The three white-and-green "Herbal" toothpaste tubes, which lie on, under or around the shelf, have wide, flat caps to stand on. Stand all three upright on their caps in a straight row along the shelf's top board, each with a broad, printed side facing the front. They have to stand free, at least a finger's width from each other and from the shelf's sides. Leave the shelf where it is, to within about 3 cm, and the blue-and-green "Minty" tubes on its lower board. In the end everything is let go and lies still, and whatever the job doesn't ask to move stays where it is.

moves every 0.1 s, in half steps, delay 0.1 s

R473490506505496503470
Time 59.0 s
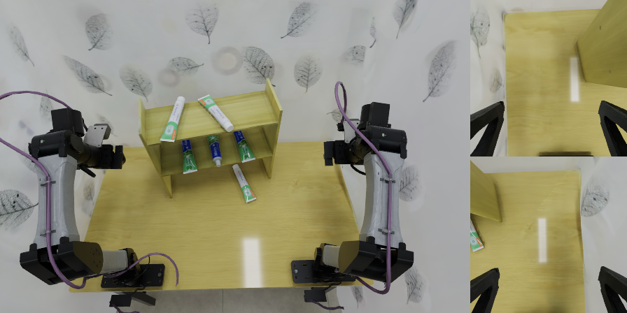C555 R572665366500589546600500499090 L395666366500589547600500499090

R445478511511492503470
R433472514514490504485
R427462514518490505500
R428456516521494506500
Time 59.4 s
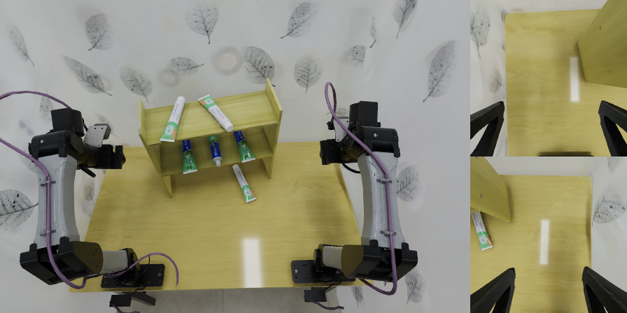C555 R563663368495587549600502507061 L395666366500589547600500499090

R424452519525494505500
R422448520525492507500
R425448521527494506500
R425446521527494506500
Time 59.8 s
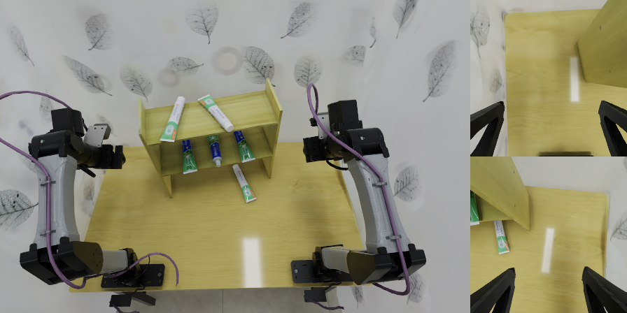C555 R549658370489582556599503516061 L395666366500589547600500499090

R425446521525492507500
R425444521526492509500
R426446523526492509500
R420454525523492507500
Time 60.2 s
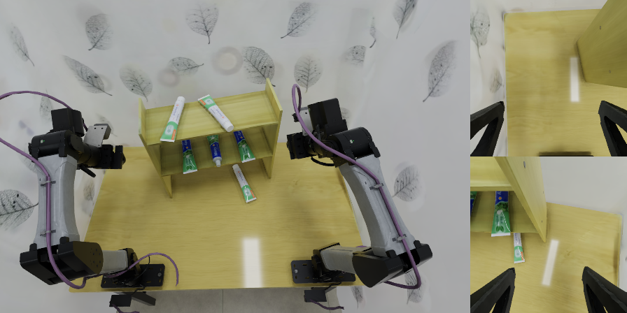C555 R536652371481575563597503525061 L395666366500589547600500499090

R417456524523490507500
R419452523523490507500
R419450521524490509500
R419448521526492509500
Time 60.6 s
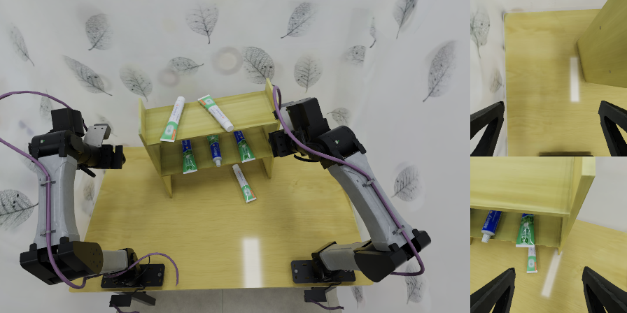C555 R522648373474570567594503535061 L395666366500589547600500499090

R416450520524490509500
R416452518524490509500
R419454517522490510500
R426456512519492509500
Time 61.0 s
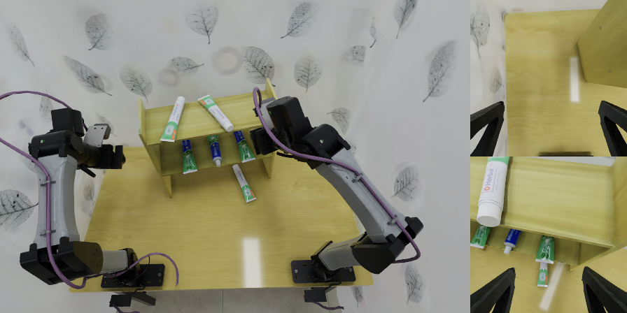C555 R508644374466563570590501543061 L395666366500589547600500499090

R443460512518494509500
R455464510515496508500
R463470507513498507500
R464472507511498507500
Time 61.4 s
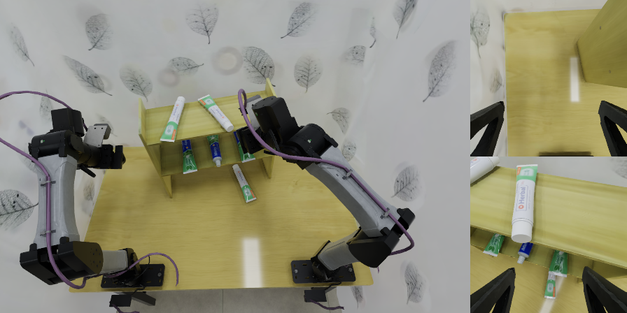C555 R500641374462559571588500547061 L395666366500589547600500499090

R466476506510498505500
R473478506508498506500
R479478507508500506500
R481478506508500506500
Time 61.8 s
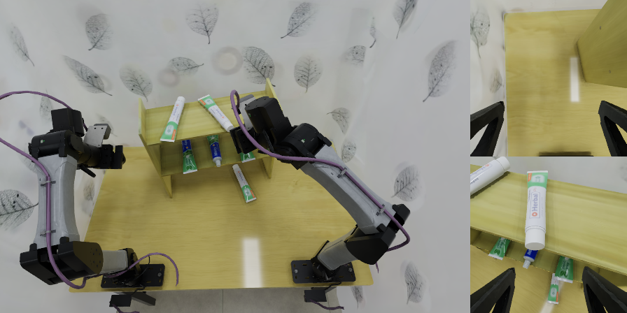C555 R496641374460558571587500549061 L395666366500589547600500499090

R478478505508498506500
R474478504508498506500
R476478503508498506500
R480480504506498505500
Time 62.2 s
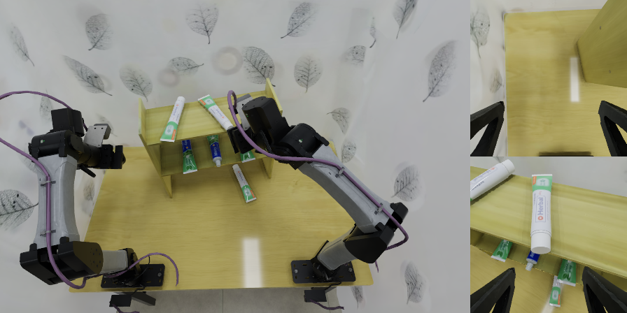C555 R494640374459557571586500550061 L395666366500589547600500499090

R487480506506500505500
R491480505506500505500
R493484504506500505500
R493484504506500505500
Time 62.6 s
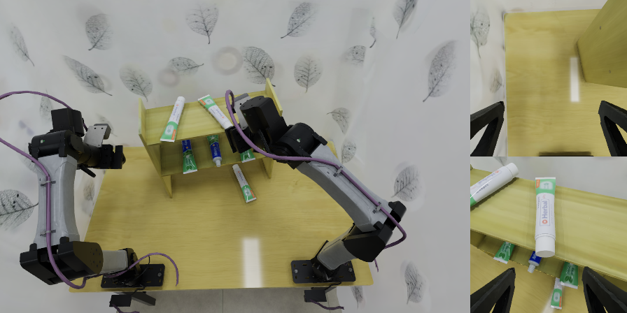C555 R493640374458556571586500551061 L395666366500589547600500499090

R492484502506500505500
R494486502
R496488501
R499492503
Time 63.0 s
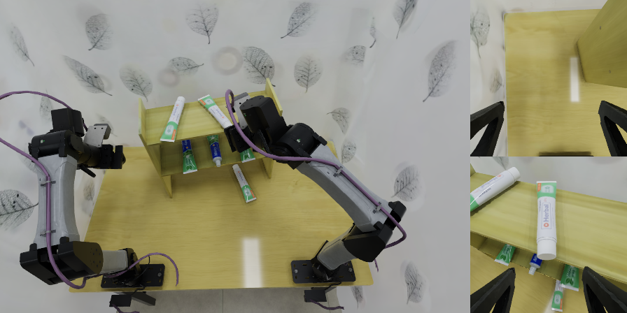C555 R493638375457554572586501551061 L395666366500589547600500499090

R499496503
hold
hold
hold
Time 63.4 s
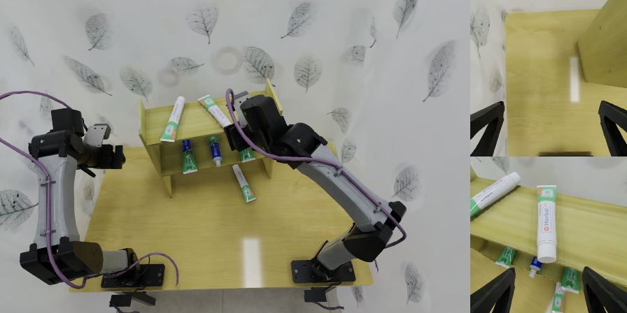C555 R493638375457553573586501551061 L395666366500589547600500499090

hold
R486518517
R475530533
R470536539
R473542540
R479538534
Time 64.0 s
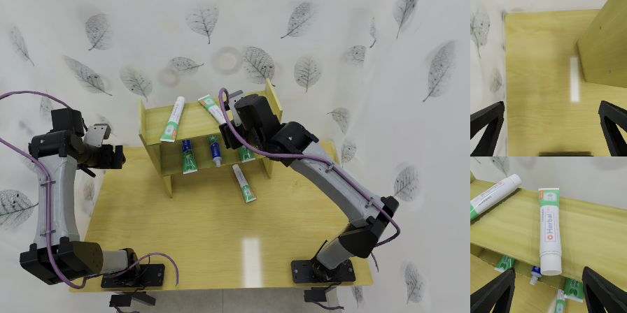C555 R488641379457553573586501551061 L395666366500589547600500499090

R485532532
R488530529
R490528522
R493528519
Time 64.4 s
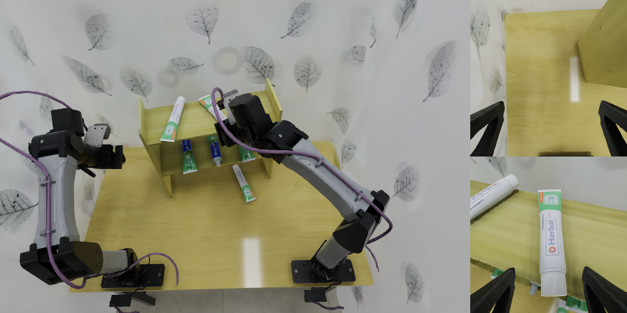C555 R485643383457552574587501550061 L395666366500589547600500499090

R495528516
R495530518
R495532518
R495534516496498495500
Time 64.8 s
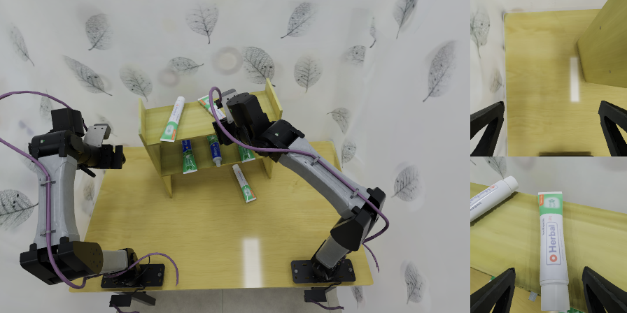C555 R484644385456552574586501550061 L395666366500589547600500499090

R497530511496498495500
R500526508497498497500
R504524505
R504522505497498497500
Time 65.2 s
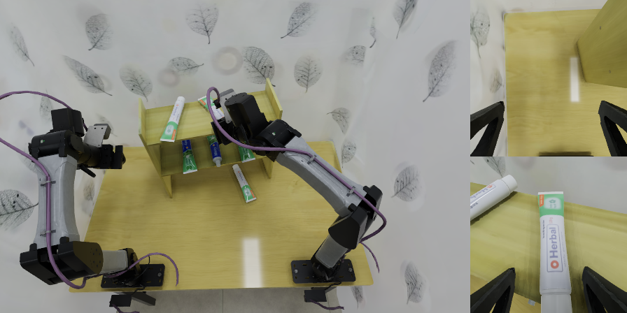C555 R483645386457552574586501550061 L395666366500589547600500499090

R505520503495498497500
R505518503
R505516503
R503514501
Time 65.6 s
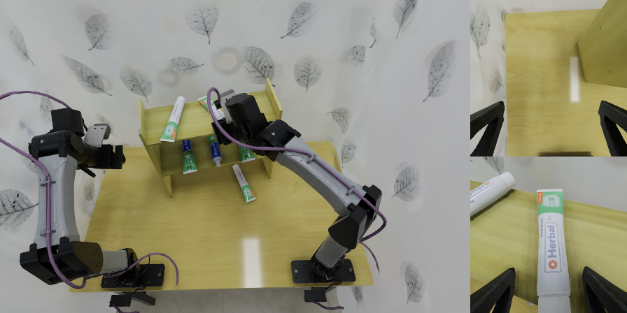C555 R484647387457553573586501550061 L395666366500589547600500499090

R502506499
hold
hold
hold
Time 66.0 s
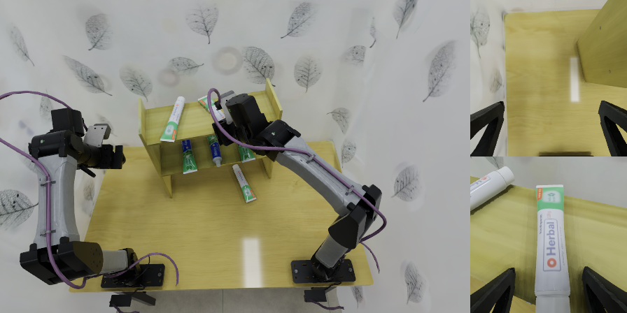C555 R483647387456553572586501551061 L395666366500589547600500499090

hold
R502502499499500498492
R500502500499500498492
R500502500499500498484
R500502500499500498484
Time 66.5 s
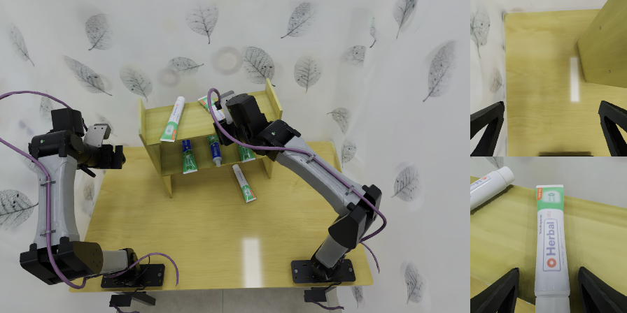C555 R484648387456553572586501551048 L395666366500589547600500499090

R500502500499500498484
R500500500500500500484
R500500500500500500484
R500498500500500500484
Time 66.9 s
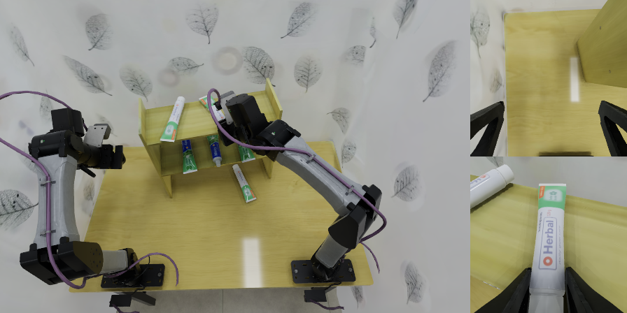C555 R484648387456554572586501551030 L395666366500589547600500499090

R500498500500500500492
R500498500500500500492
R500498500500500500492
hold
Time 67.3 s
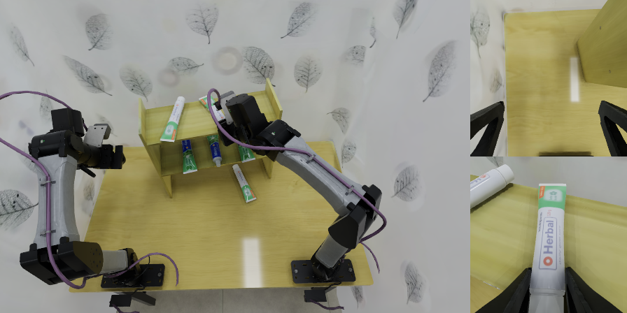C555 R484648387456554572586501551030 L395666366500589547600500499090

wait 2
R499486498502500499490 L500500500500500500470
R499472496503500497490 L500500500500500500470
R496458495511500496490 L500500500500500500485
R493444492520500498490
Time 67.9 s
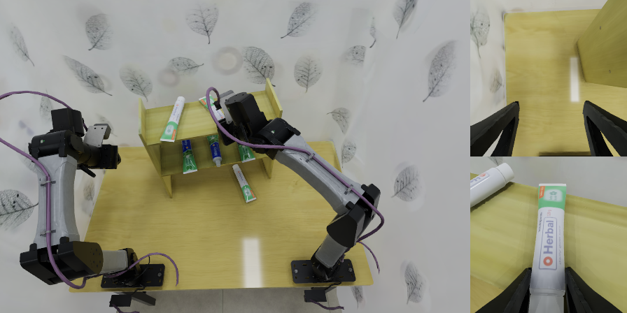C555 R484647387458556571586499551030 L395666366500589547600500499060

R490438487529500499490
R483430480538500501490
R480424471547500504490
R482420464555500508490
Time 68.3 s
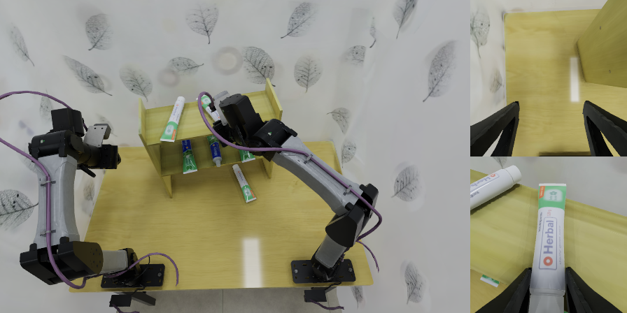C555 R481646384459552575584488553029 L395666366500589547600500499060

R492428446558500511490
R496434434559500513490
R506442431555500516490 L527494485500490494500
R511444434552502517490 L552490473502482487500
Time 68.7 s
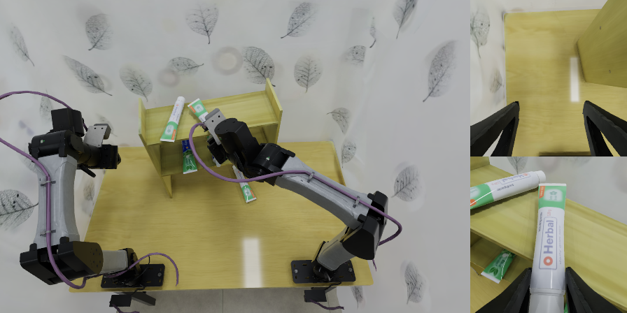C555 R478647372457538582579473555029 L395666366500589546600500500060

R516442449544504520490 L560488465503478484500
R519450452540504521490 L564484451502470480500
R520460450538504522490 L563482447502464479500
R520468450533502519490 L557488449500462479500
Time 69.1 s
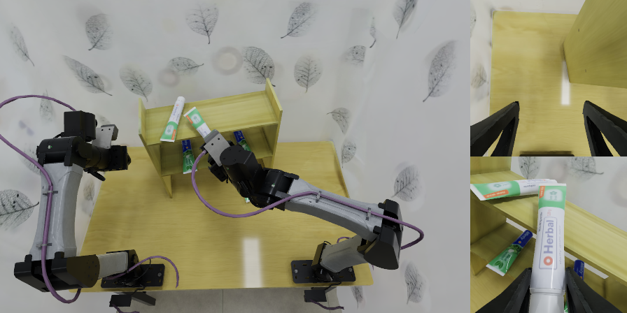C555 R479650363455525585577464552029 L407663362504586550599491507060

R518470450531502520490 L560492450499462477500
R519468454532504522490 L558492451501458475500
R523468459530504522490 L553492454501460477500
R523474459531504524490 L555490460501460477500
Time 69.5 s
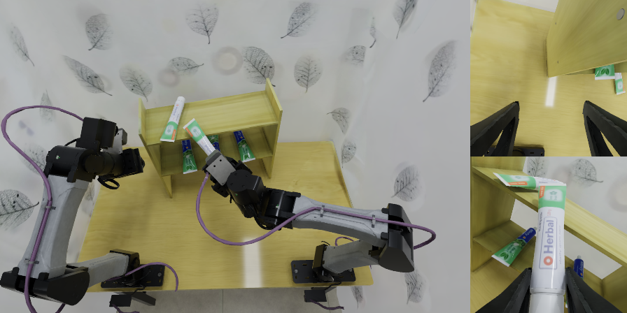C555 R480655355452517586575456550029 L421661355510585552596478517060

R524476461531504526490 L554490466501460477500
R524476463529504527490 L552490471502464479500
R523488466526502523490 L552488480504464478500
R523496468524502522490 L555484483504466478500
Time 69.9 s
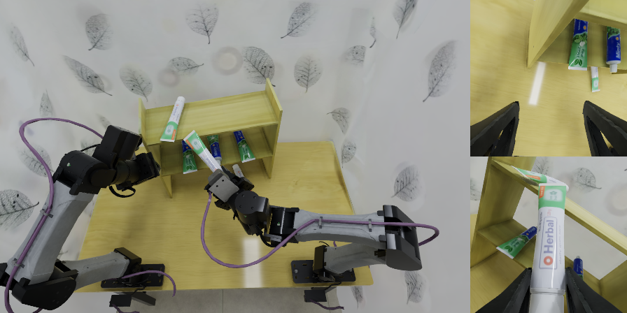C555 R481660350451507587574450545029 L433660350514583554591467526060

R525508467523500520490 L565482486504468478500
R522492476517502520490 L539482496503474484500
R519490481514502519490 L537484499506474486500
R514494483512500517490 L545482496507474483500
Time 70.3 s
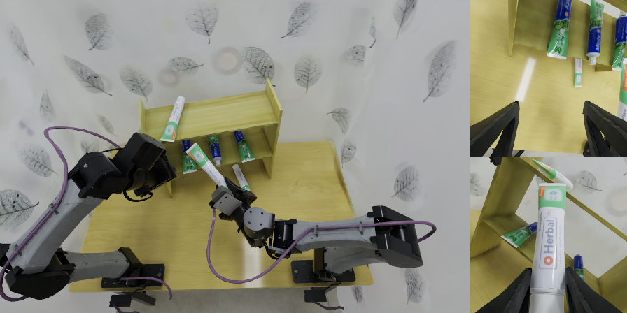C555 R483666346450500587573446542029 L444659348517582554585460534060

R514518479509498510490 L570478491509478481500
R512514484505498509490 L550480499507480483500
R510502486505500511490 L546480500506480486500
R511492488504500513490 L549480497506480486500
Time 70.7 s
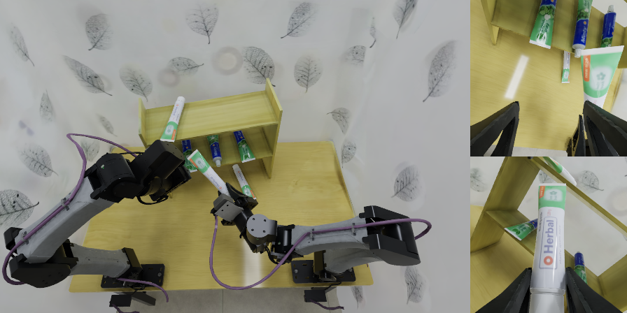C555 R483672344450500586570442541029 L455659345520581556580454538060

R511496488504500513490 L560480492508486485500
R512498490504500511490 L548486493505486488500
R510490491502500512490 L535488498505486490500
R508484491500500515490 L529482499506488492500
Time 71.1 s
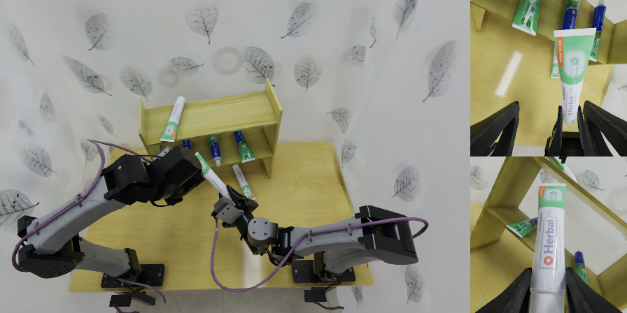C555 R484674343450499586569440540029 L465658343523579556577449540060

R508480493500498515490 L527484498506492494500
R508480493501498516490 L523486499507494496500
R508480493500498515490 L517490501505494496500
R508480493500498515490 L508488504506494498500
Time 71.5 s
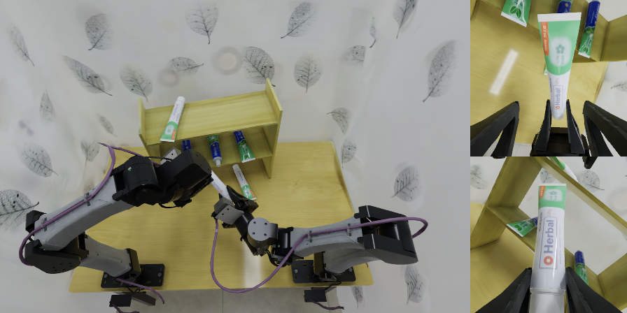C555 R484674343450499586570440540029 L470658341525578557575447540060

R506482494500500515490 L508488504506494498500
R505484496500500513490 L509488501506496498500
R504490499500500508490 L512488498506496498500
R503496501 L513488500506496498500
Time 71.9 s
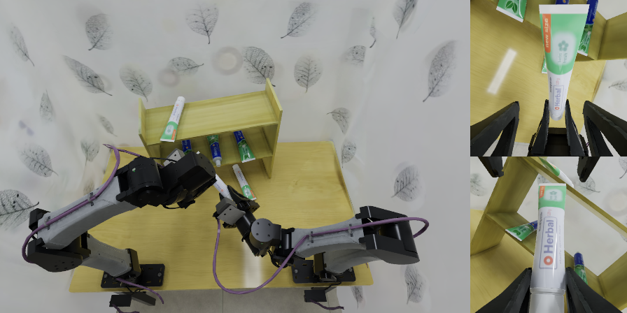C555 R485672342449496586572444540029 L473658340526578557574446540060

L507490502506496498500
L502490506506496500500
L495490506506496500500
L495490506504496501500
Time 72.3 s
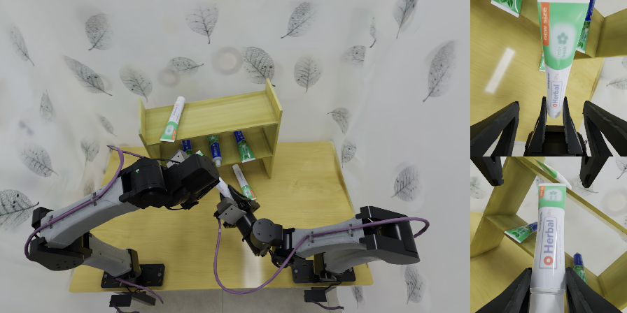C555 R485672342449495586573445540029 L474657340527577557573445540060

L495492506504496501500
L495492506504496501500
L495492506
L495494504
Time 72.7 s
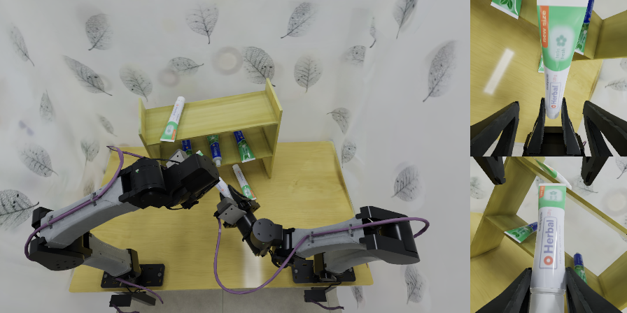C555 R485672342449495586573445540029 L474656340526576559572444540060

L496498501
L496502499
L497504499
L497502499
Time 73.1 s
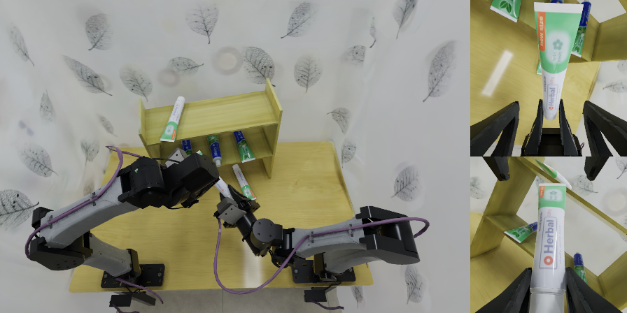C555 R485672342449495586573445540029 L474656341526576560572444540060

hold
hold
hold
hold
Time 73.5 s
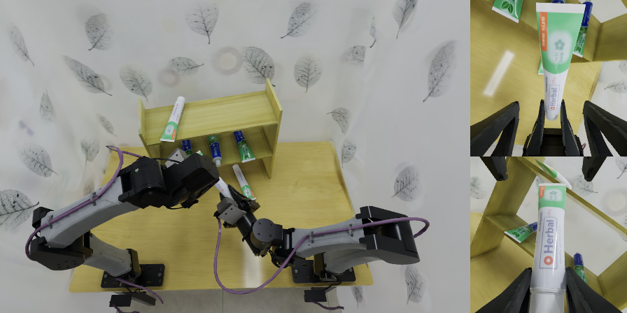C555 R485672342449495586573445540029 L474656341525576560573444540060

L509518514503504501500
L517532528503506503500
L523542535503508503500
L523538535505508503500
L525528528504510499500
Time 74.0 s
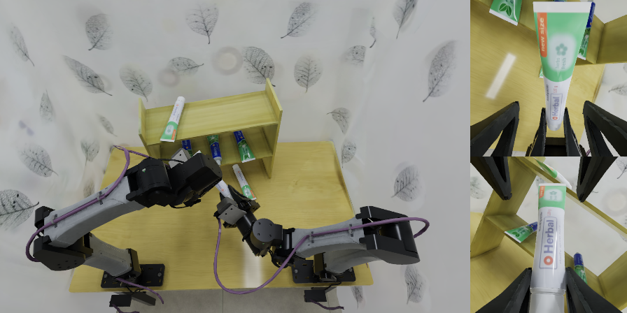C555 R485672342449495586573445540029 L475661345523576561575446539060

L526526521501508497500
L522524518499508498500
L519526515499506498500
L517526514497506499500
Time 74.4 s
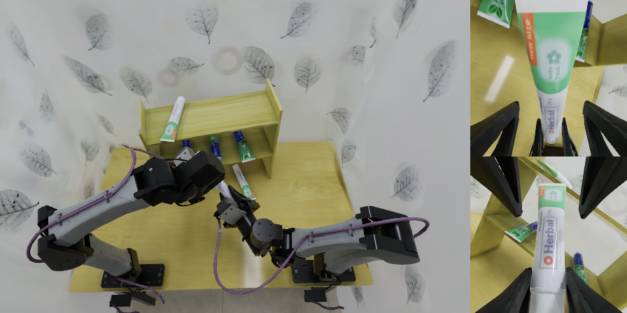C555 R485672342449495586573445540029 L477663348525575562575445537060

L514526512
L515524514
L514524512
L513520508
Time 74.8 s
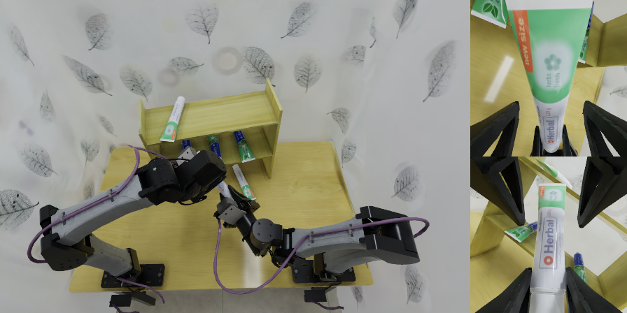C555 R485672342449495586573445540029 L477665349525575561575445536060

L512516505
L509514501
L509514501
L506512500
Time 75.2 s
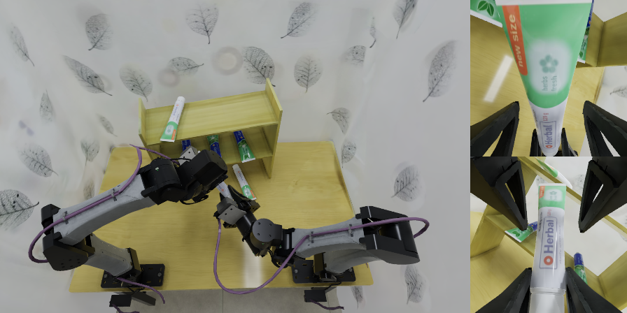C555 R485672342449495586573445540029 L478667350526575561576445536060

L504506501
hold
hold
hold
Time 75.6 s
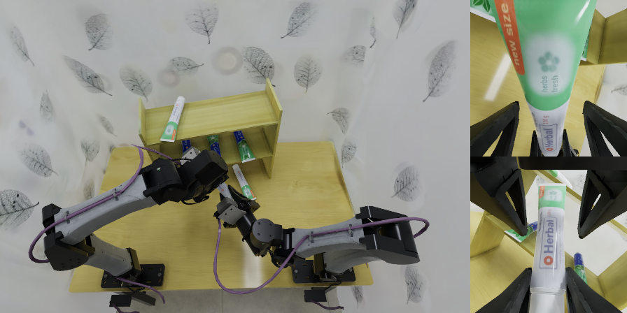C555 R485672342449495586573445540029 L479667350527575560576445535060

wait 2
L497500499500500500492
L497500499500500500492
L498500501500500500484
L498498501500500500484
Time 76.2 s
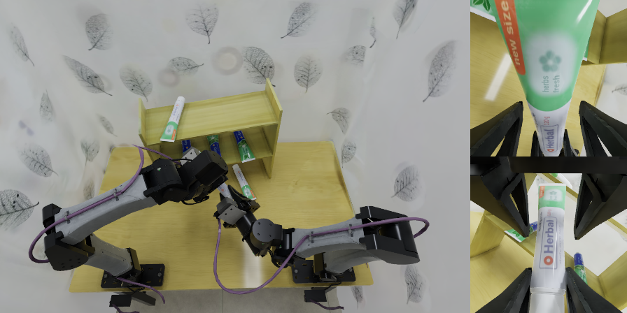C555 R485672342449495586573445540029 L479668350526576560576445535047

L500498500500500500484
L499498498502500499484
L499496498502500499484
L500496500502500499484
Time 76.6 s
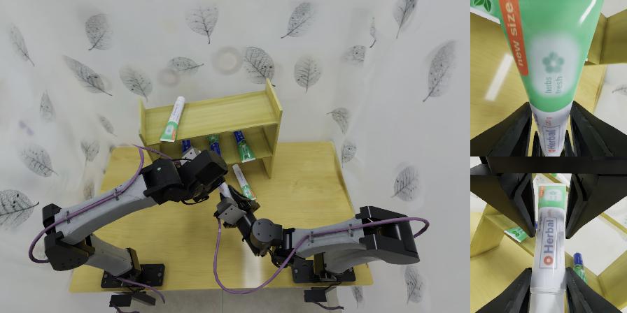C555 R485672342450495586573445540029 L479668350526576560576446536035

L500498500502500499492
L500498500502500499492
L500498500502500499492
L500498500
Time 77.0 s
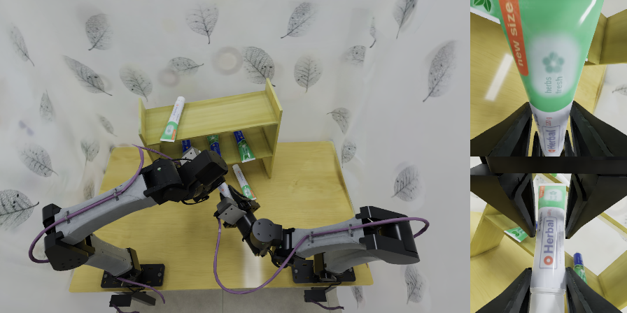C555 R485672342450495586573444540029 L479668350526576560576445536035

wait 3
L498496501
L498496501
L498496501
hold
L499496503
L498496501
hold
L499496503
R500500500500500500531
R500500500500500500531
R500500500500500500520
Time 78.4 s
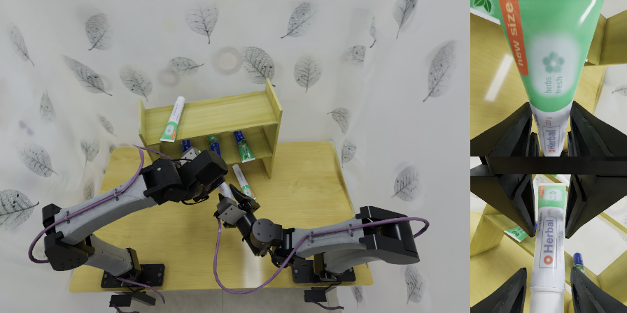C555 R485672342450495586573445540059 L478668350526575561576445536035

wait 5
R507502489
R515502481
R523502472500502500500
R530508470499506498500
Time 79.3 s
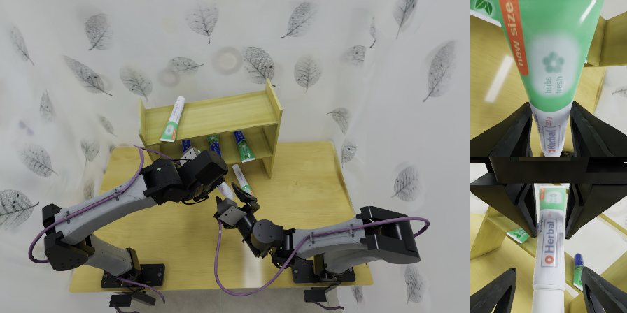C555 R485670340448494585574446541059 L478668351526575561576445536035

R533516473500508494500
R536518474500508492500
R536516474500508492500
R533516473501506491500
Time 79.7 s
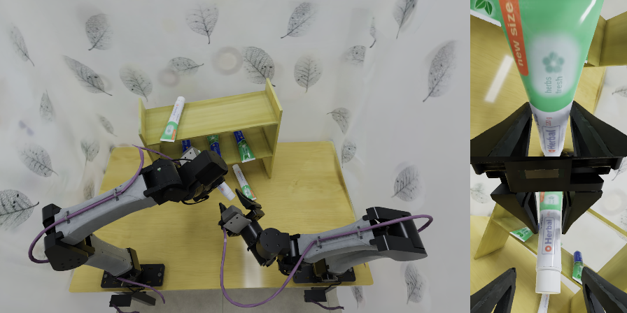C555 R488670334449494586575448541059 L478668350526575561576445536035

R528520475501504491500
R524524476503502489500
R521518485501504491500 L497488509506500505490
R517512495502504493500 L491476519512502511490
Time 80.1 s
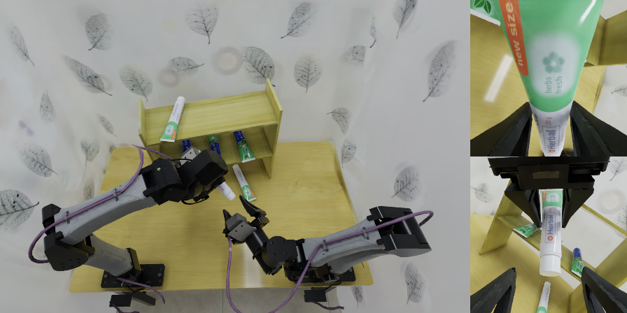C555 R491671330448494585574447542059 L479667350526575560576445535035

R513512502502504493500 L487462531520502519490
R511512501502504493500 L484458543527502527490
R509514501502502493500 L479454555532502536490
R509514501502502493500 L473450563536500543490
